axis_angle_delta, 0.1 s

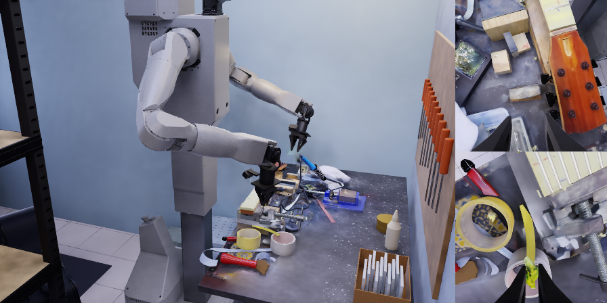R 403 -270 158, -10 4 -99, 41 91 0, 11. L 399 363 161, -14 -51 -85, -97 25 0, 30. Base. Camera 771 -1726 912, -31 89 -34, 94 33 0

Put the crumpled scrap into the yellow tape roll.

right position: -0.7 -1.5 -1.2; rotation: -0.02 -0.46 0.89 5.6; gripper: 0.7
left rotation: -0.72 0.28 0.63 0.2; gripper: 3.0
base: 0.0 0.0 0.0
